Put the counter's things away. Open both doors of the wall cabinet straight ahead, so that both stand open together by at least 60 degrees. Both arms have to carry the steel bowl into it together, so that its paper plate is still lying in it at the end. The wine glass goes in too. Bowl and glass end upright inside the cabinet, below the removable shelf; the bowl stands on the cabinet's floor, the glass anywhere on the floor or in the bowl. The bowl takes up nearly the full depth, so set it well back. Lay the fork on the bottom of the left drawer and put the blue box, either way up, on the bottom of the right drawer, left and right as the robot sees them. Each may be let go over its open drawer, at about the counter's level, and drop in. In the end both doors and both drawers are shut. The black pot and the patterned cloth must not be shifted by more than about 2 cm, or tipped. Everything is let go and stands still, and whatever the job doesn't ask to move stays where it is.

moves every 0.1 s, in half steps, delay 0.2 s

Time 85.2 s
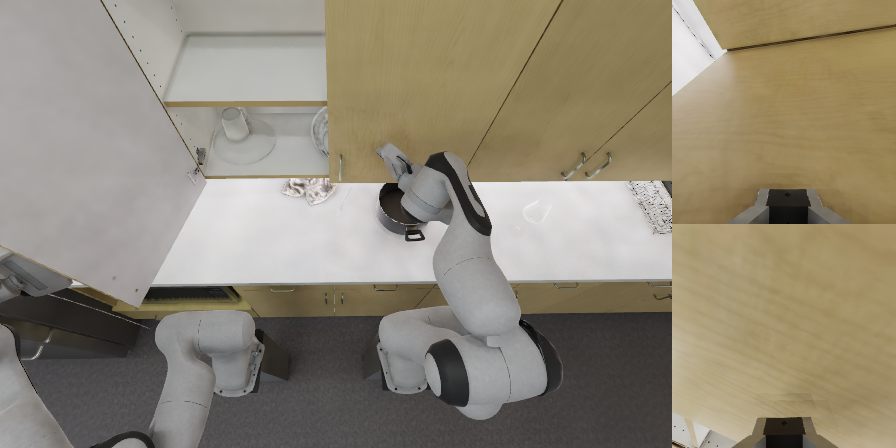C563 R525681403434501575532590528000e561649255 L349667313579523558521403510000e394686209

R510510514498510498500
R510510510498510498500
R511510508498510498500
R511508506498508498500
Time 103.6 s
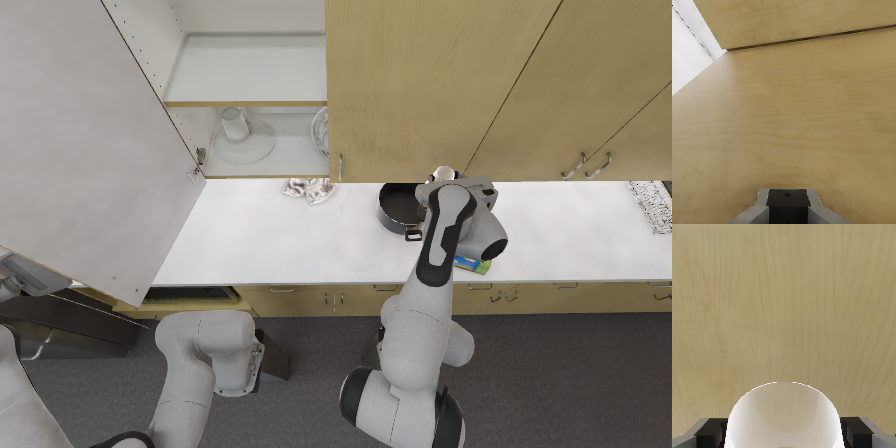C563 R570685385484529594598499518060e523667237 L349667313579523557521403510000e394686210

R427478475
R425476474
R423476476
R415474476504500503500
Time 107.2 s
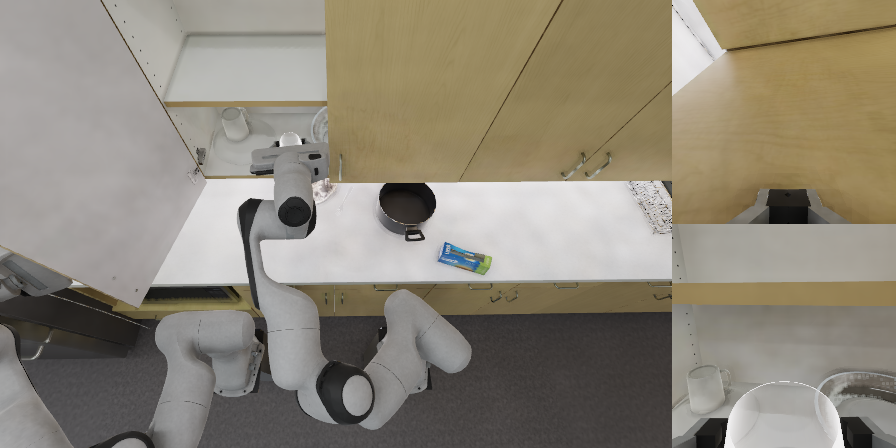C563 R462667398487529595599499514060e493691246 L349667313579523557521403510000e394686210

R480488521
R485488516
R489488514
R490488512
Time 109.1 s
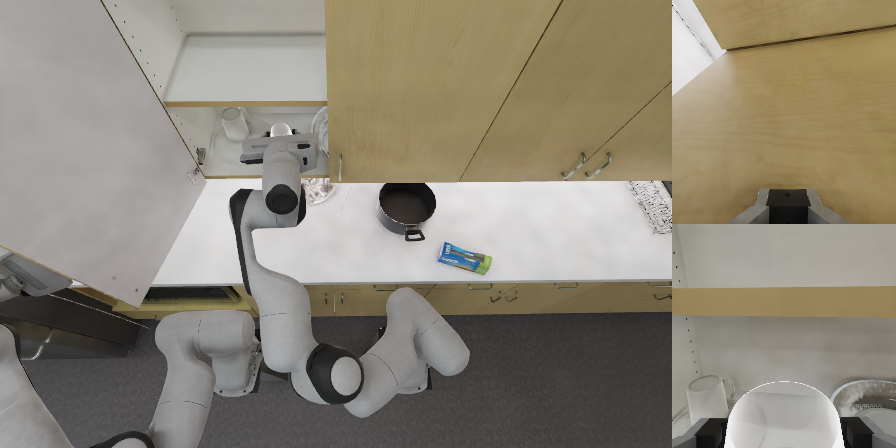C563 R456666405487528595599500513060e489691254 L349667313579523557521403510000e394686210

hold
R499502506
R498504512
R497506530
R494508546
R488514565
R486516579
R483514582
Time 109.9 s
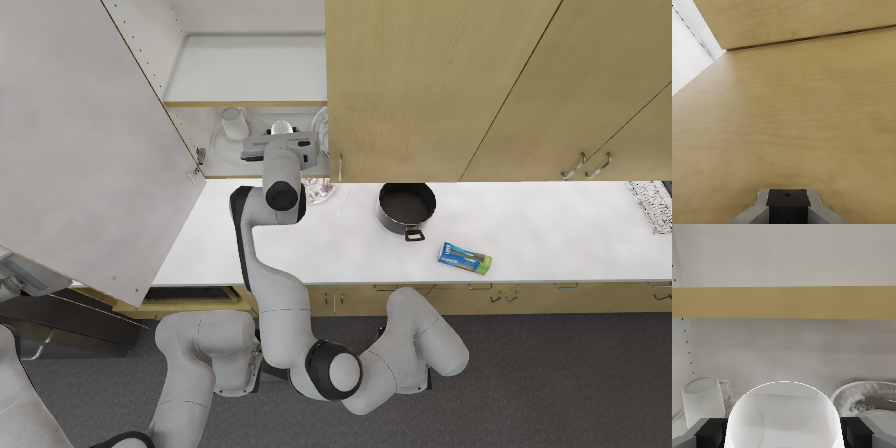C563 R456666408488529595599499512060e488691257 L349667313579523557521403510000e394686210

R483512582
R483510574506498503500
R482508566506496503500
R482512554506496503500
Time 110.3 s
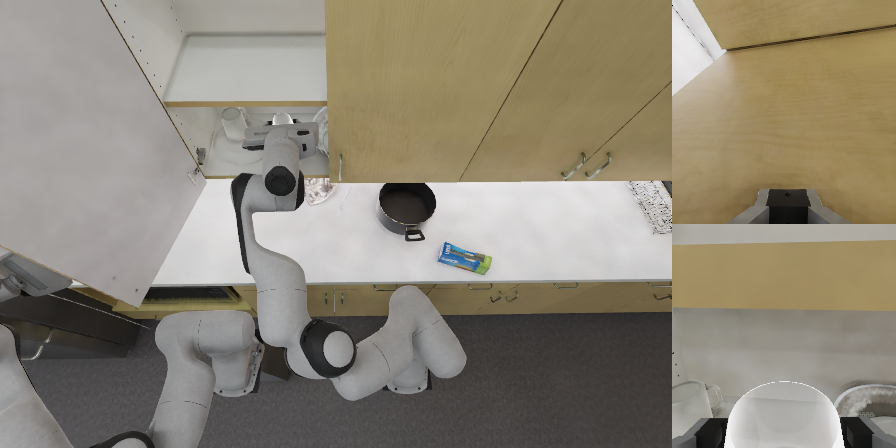C563 R456669419490530595599498511060e485690266 L349667313579523557521403510000e394686210

R482514543506496503500
R484520530504496503500
R486522522504496503500
R487524514504496503500
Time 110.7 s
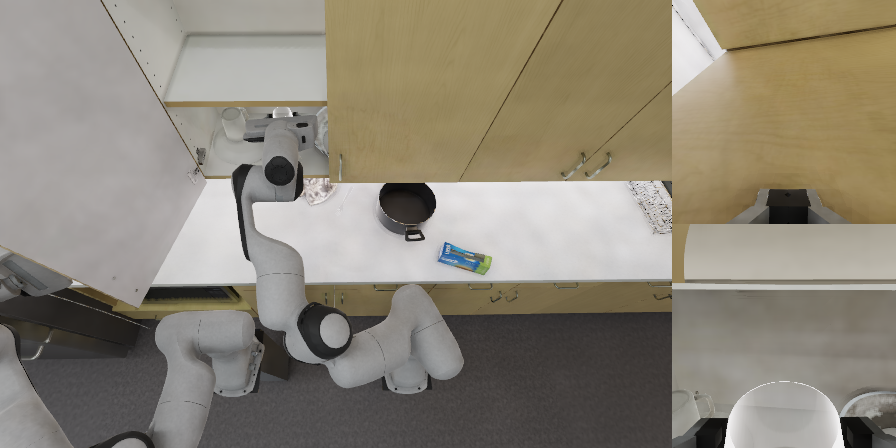C563 R455670427490530595599498510060e484690274 L349667313579523557521403510000e394686210

R490522510506496503500
R492518509506496503500e503490507
R495516507504496503500e505490507
R497510506504496503500
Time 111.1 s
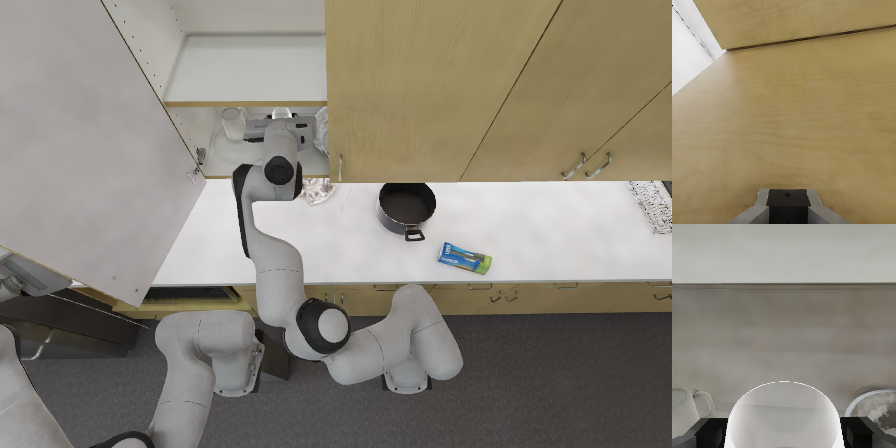C563 R454673429490530595599499511060e483690276 L349667313579523557521403510000e394686210

R497506504
R497504504
R497506504
R496506501
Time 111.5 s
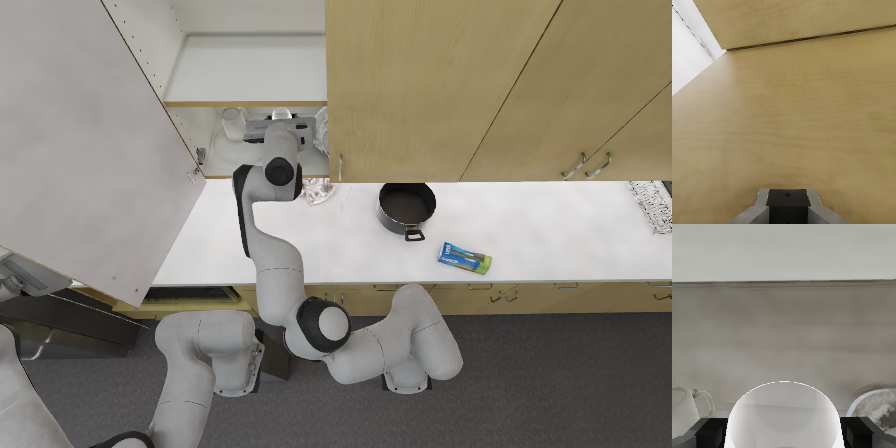C563 R453674429490530595599500511060e483690276 L349667313579523557521403510000e394686210

R498506502
R498504500502498500517
R500502498500498500517
R503502484500500500513
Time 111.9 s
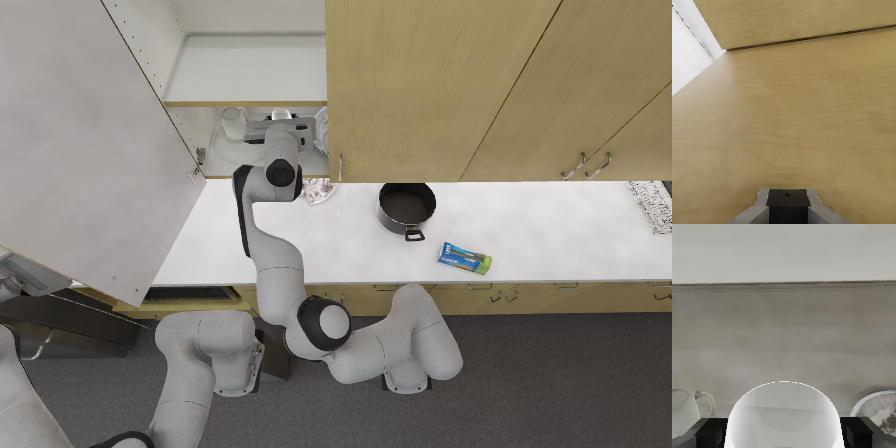C563 R453674429488528595599500512062e484689276 L349667313579523557521403510000e394686210

R503500470
R505498448
R510498435
R515496430
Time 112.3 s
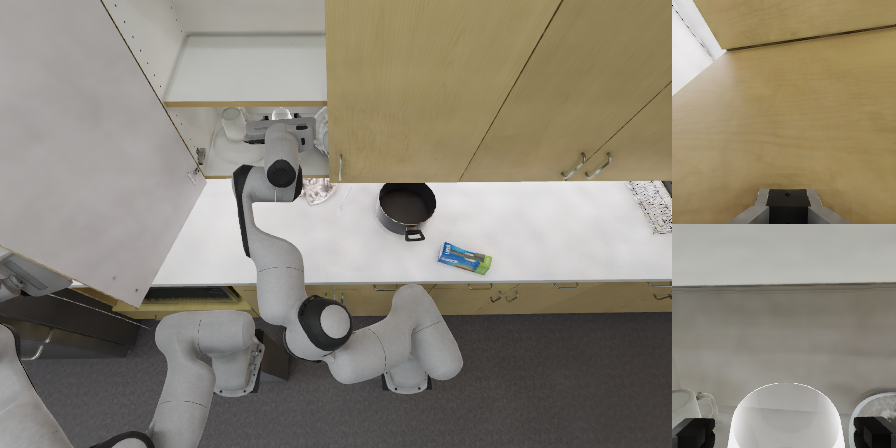C563 R453674428488527595599500513077e484689275 L349667313579523557521403510000e394686210

R518496434
R521498443
R521500453
R520500459499504496500
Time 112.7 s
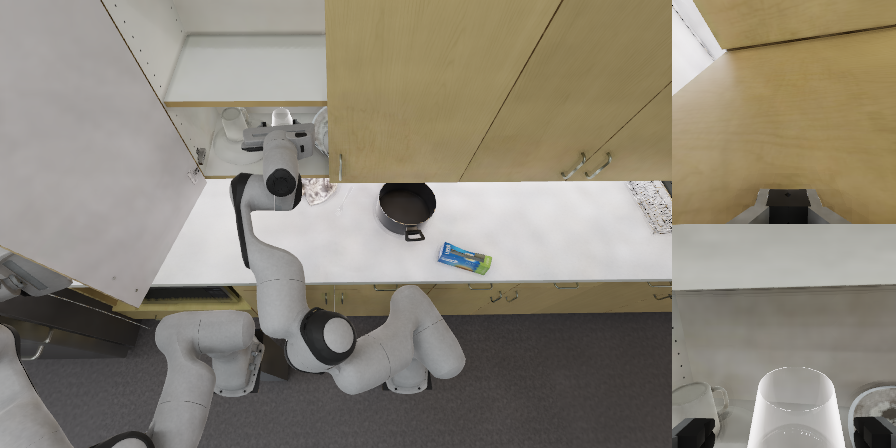C563 R452673421486527595599501514077e485688269 L349667313579523557521403510000e394686210

R519500463499504496500
R518500469499504496500
R516500470499504496500
R516500468499506496500
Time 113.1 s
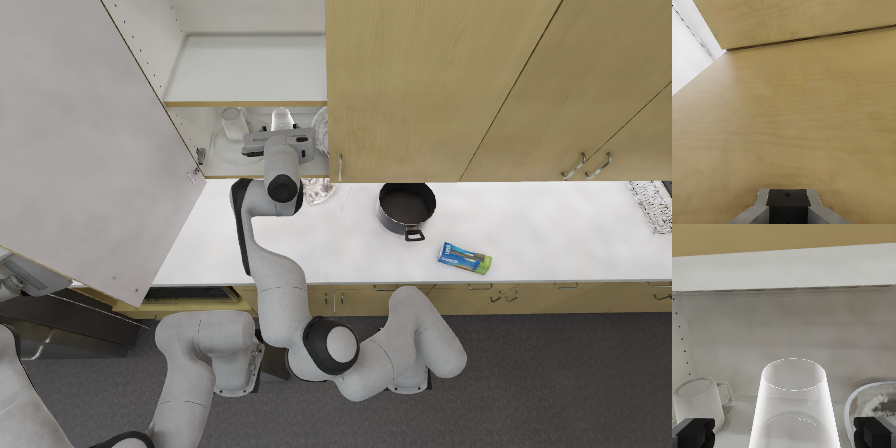C563 R453673417485527595599501515077e487687265 L349667313579523557521403510000e394686210

R516498468499506496500
R515500472499506496500
R514500476499506496500
R514502480499506496500
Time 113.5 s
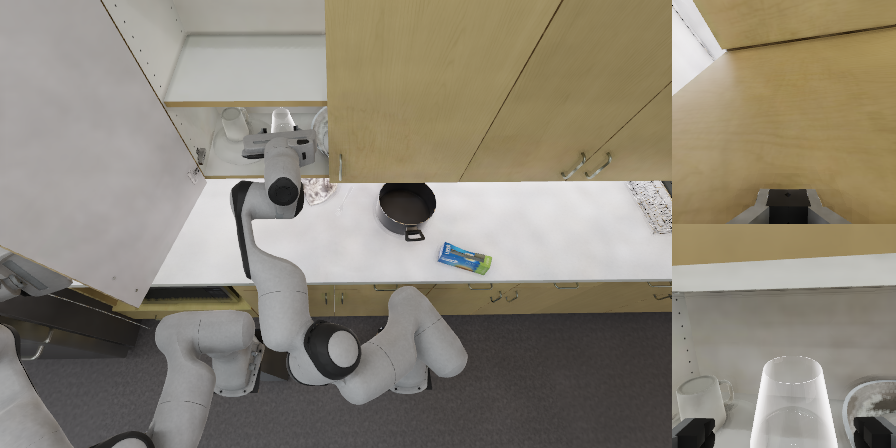C563 R453672415485527595599501515077e487687262 L349667313579523557521403510000e394686210

R513502484499506496500
R513500484499506496500
R511500486499506496500
R506500489
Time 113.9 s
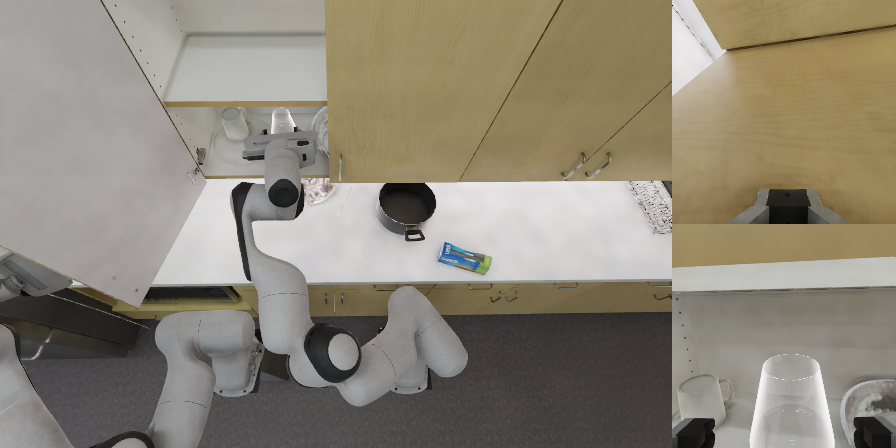C563 R454673414485527595599501515077e487688261 L349667313579523557521403510000e394686210

R503502492
hold
hold
hold
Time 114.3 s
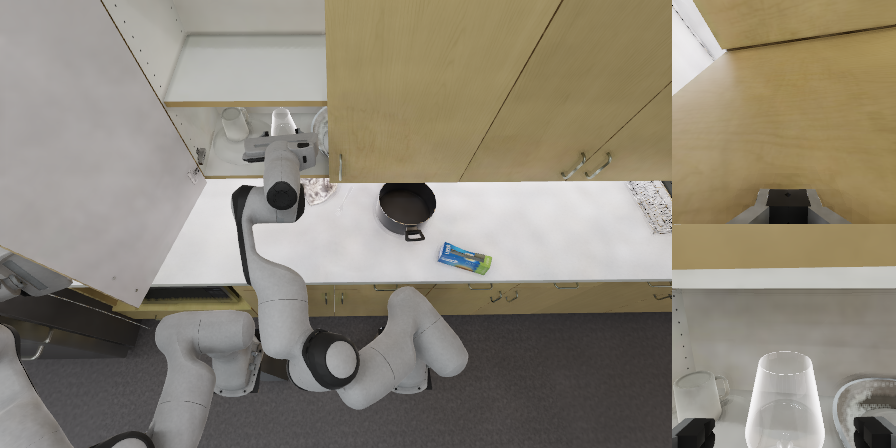C563 R455672412488528595599499513077e487690259 L349667313579523557521403510000e394686210

R499498504
R499498504
R499498504
R497498504
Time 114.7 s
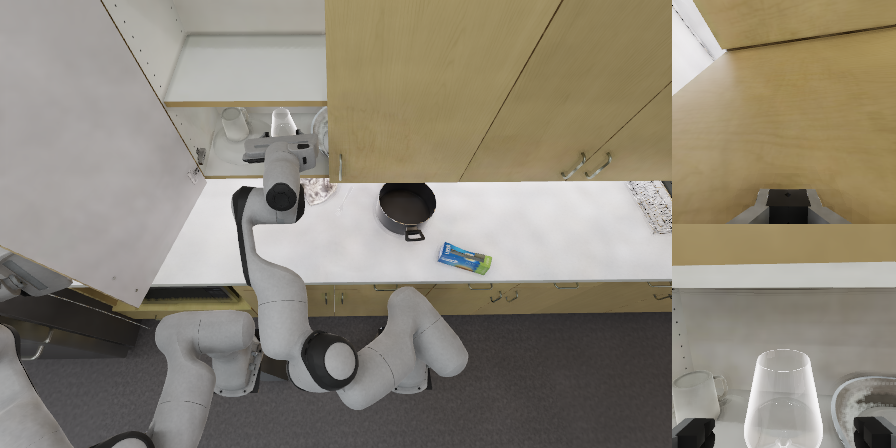C563 R456673411489528595599499512077e486691259 L349667313579523557521403510000e394686210

R497498504
R497498504
R497498504
R497498504
R497498504
R497498504
R497500504
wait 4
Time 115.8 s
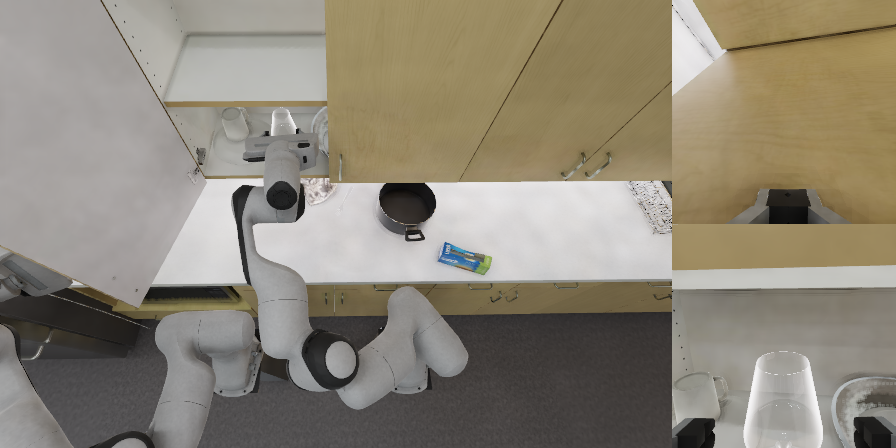C563 R456672412489528595599500512077e487691259 L349667313579523557521403510000e394686210

hold
R501506496501500496500
R503508492502500490500
R511516484506502481460
R517522475507504471460
R526534460511506459469
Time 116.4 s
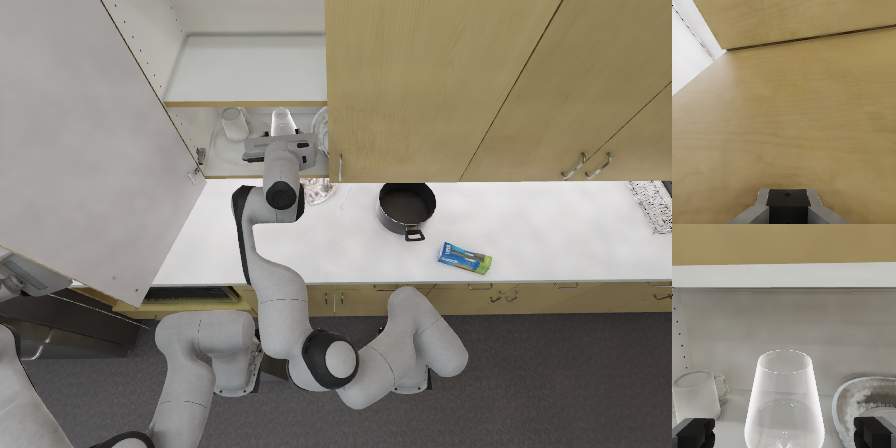C563 R455673412489528595599498512070e487691259 L349667313579523557521403510000e394686210

R532540449515506450490
R535546439518504444510
R538546436521504443500
R542546434521500441500
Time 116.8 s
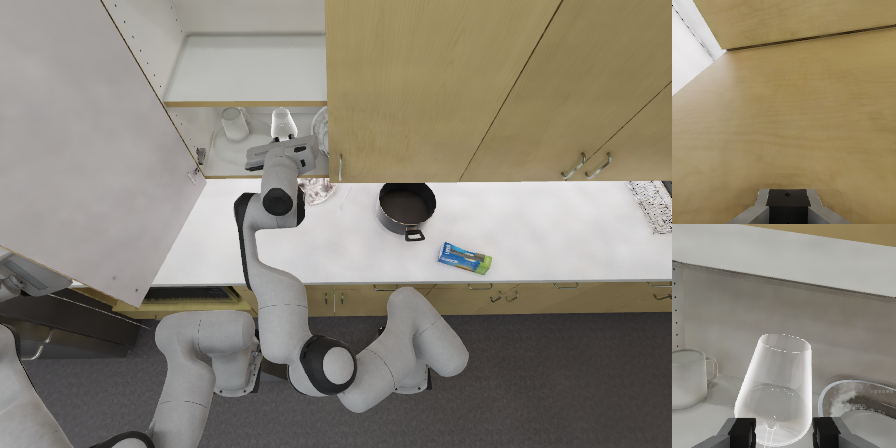C563 R457677409494528596597480512031e486694256 L349667313579523557521403510000e394686210

R546546435521496441500
R548548436517492442500
R550548436512488443500
R550550436506482446500e558448439
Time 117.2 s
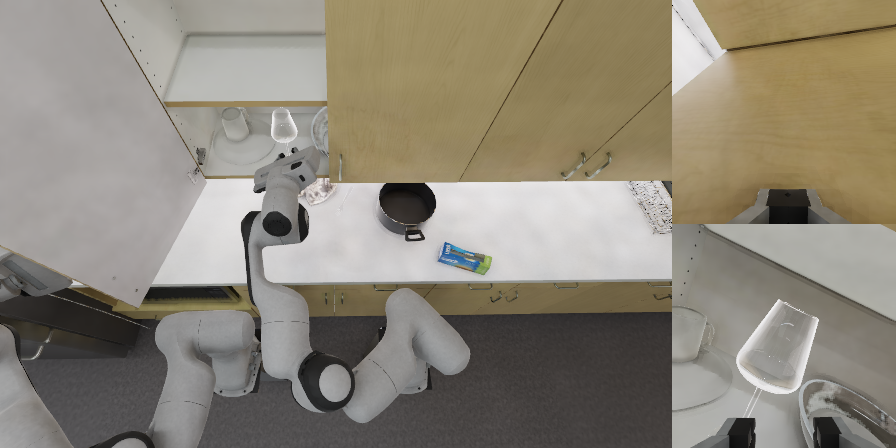C563 R460685402499523597588453512032e487700249 L349667313579523557521403510000e394686210

R548554438501478447500e575414446
R545560441490472452500
R545564445484470454500
R542568449477466459500 L504500501
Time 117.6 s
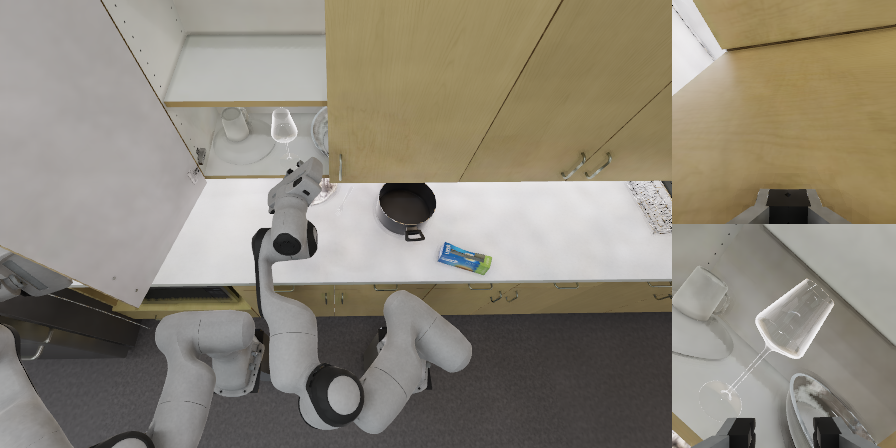C563 R465692394498519598570431515032e493697241 L349667313579523557521403510000e394686210

R539572454472462462500 L506500501
R538574460470460466500 L514502502
R539576466467458468500 L522504502
R535580474467456472500 L532506504498500500500
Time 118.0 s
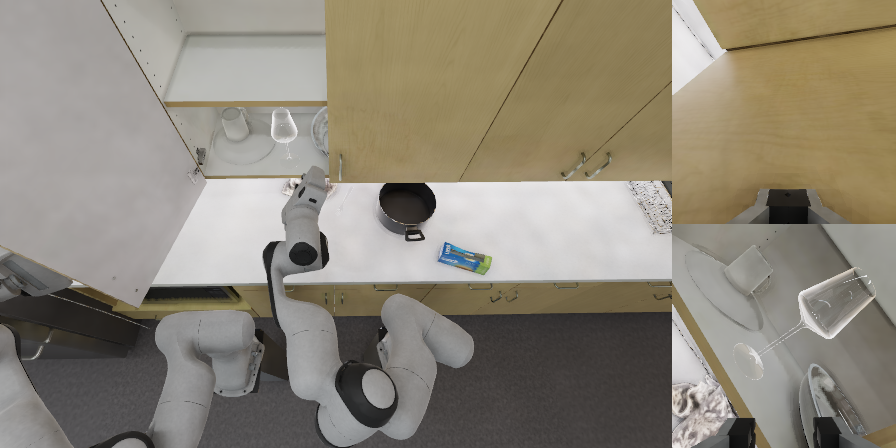C563 R469700388489529595551419531032e506679239 L349667314579523557521403510000e394686209

R533586477467454472500 L540506503
R528592483468454474500 L546506504
R523598486468454472500 L548506505
R516602491470456472500 L550506505500498500500
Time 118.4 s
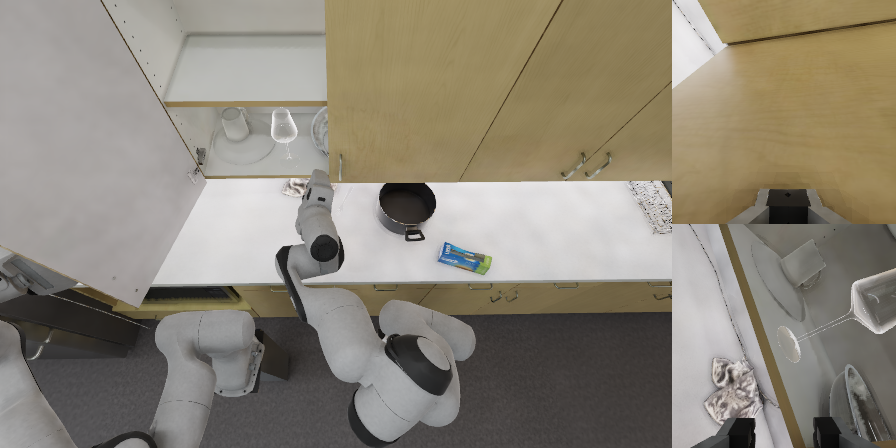C563 R473709384477546586530420551032e525660248 L352668314580524556521403511000e396686209

R513602494470456472500 L550506505
R508600499470458472500 L553508510
R506598503469458470500 L555508512
R503594507469460470500 L558512517502496498500
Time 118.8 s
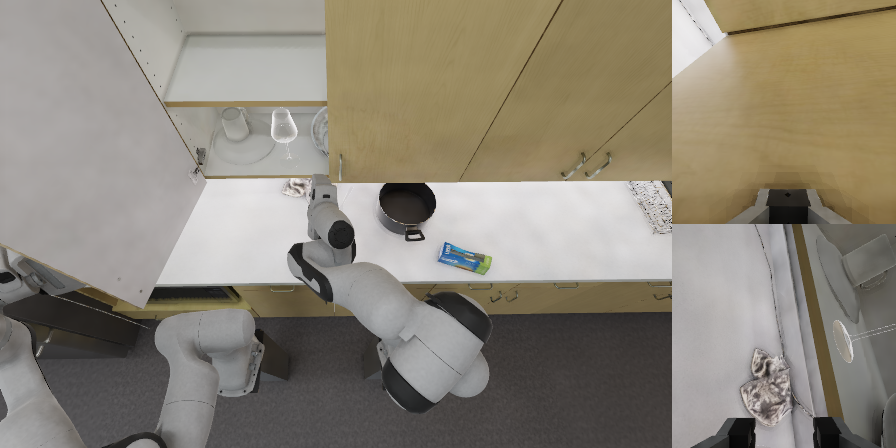C563 R475721383467562571507427567032e539648263 L358670315580525555521403513000e400686209

R498588512469460470500 L562514519500496500500
R495580515470460472500 L565516522
R495576517470460472500 L569518525
R501574518472460473500 L574522528500496502500
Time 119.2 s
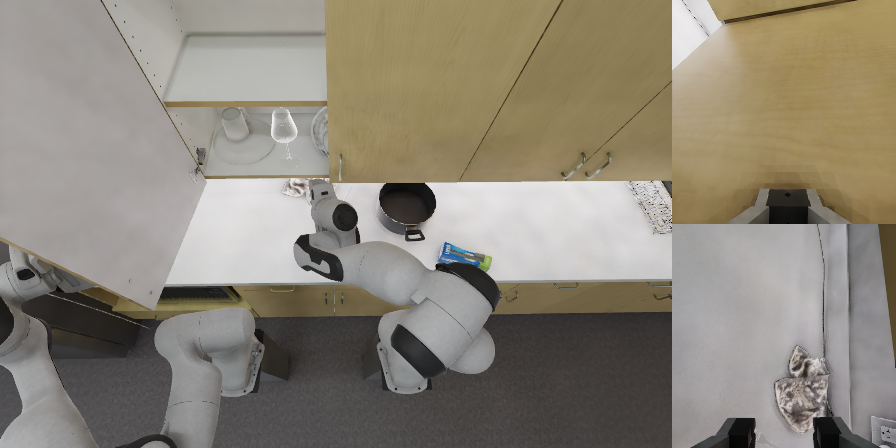C563 R476734384466576555485438577032e543645274 L364672317580525554522403513000e404687208

R506572521473462471500 L578524530
R513566521477464467500 L579526535499496504500
R517560519482464464500 L583528537499498504500
R520552516490468464500 L582530541499498504500
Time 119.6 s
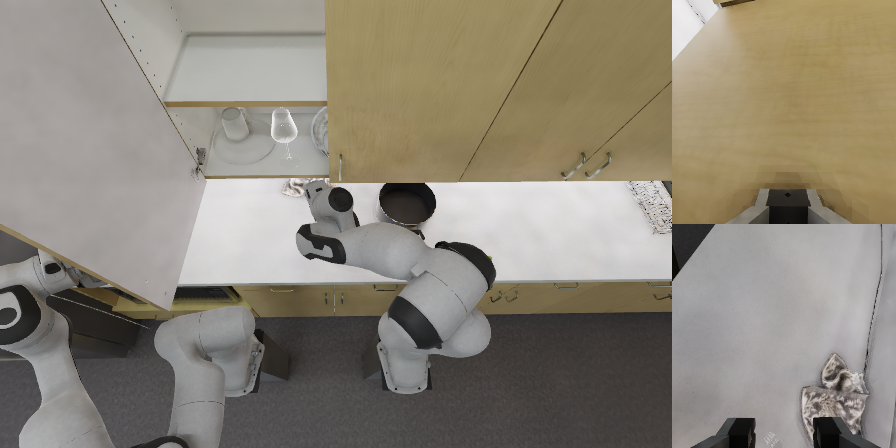C563 R477746386471589535459455579032e543644286 L374676321581527553523404515000e409689207

R520548512495474462500 L584530544501500506500
R521542510499480463500 L583532546503500507500
R521536508502482464500 L581532545505500507500
R521532510506486465500 L581534545506502509500
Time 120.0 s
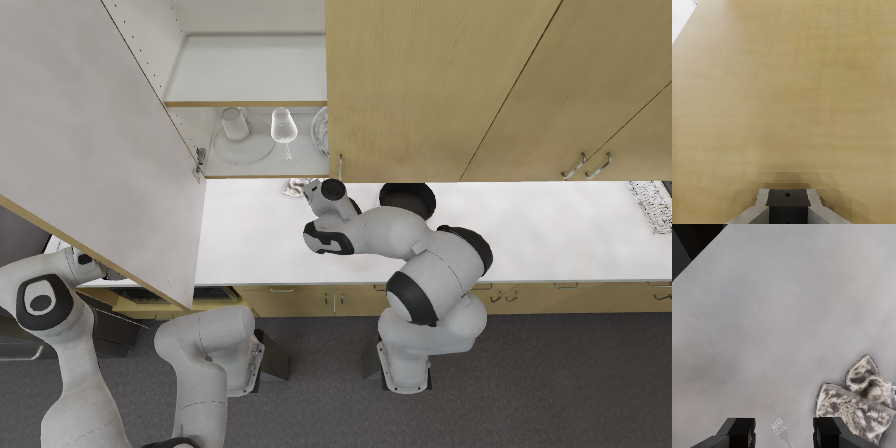C563 R481754390484595527438469572032e544645295 L385680327581530550525405516000e412690207

R522532512510488465500 L581534545508504510500
R523534518512488466500 L581532547512506512500
R523538520514488466500 L581528549514508513500e494504497
R521544528516488466500 L582528549516510515500e484498499
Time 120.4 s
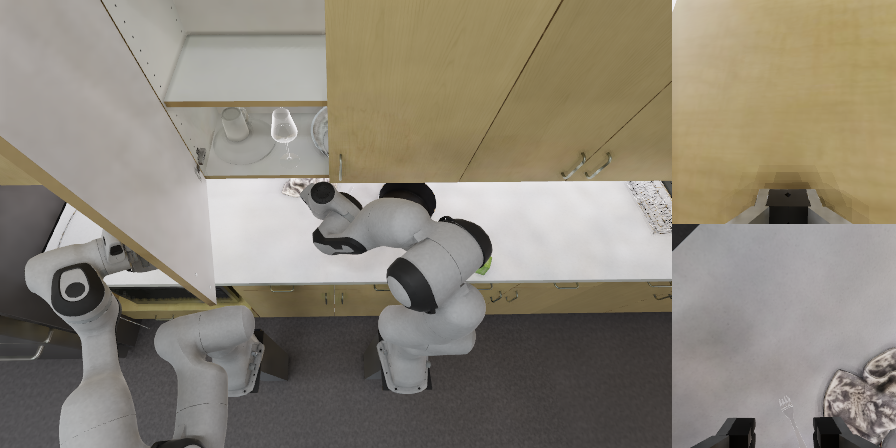C563 R485758392500595531427479565032e545646302 L397685333581532548528405516000e413690206

R522550536520490467500 L582526549518512515500
R520560548522490467500 L580526551519512518500
R516570556524490468500e486538591 L580524553521514518500
R509578561521490471500e481546596 L574520552521512520500
